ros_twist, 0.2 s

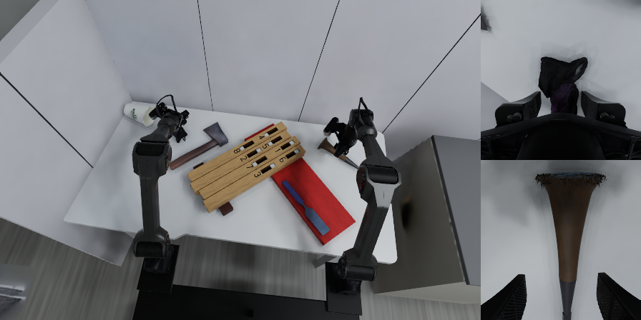R 467 -319 90, 8 -4 -100, 84 -54 9, 55. L 524 378 28, 38 22 -90, -77 61 -17, 60. Camera -152 46 1089, 46 3 -89, 10 -99 2

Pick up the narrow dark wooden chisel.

right_twist: {linear: {x: -0.018, y: -0.080, z: 0.001}, angular: {x: -0.04, y: -0.01, z: -0.04}}
right_gripper: {position: 0.054}
left_twist: {linear: {x: -0.004, y: 0.000, z: 0.024}, angular: {x: 0.00, y: -0.05, z: 0.00}}
left_gripper: {position: 0.072}
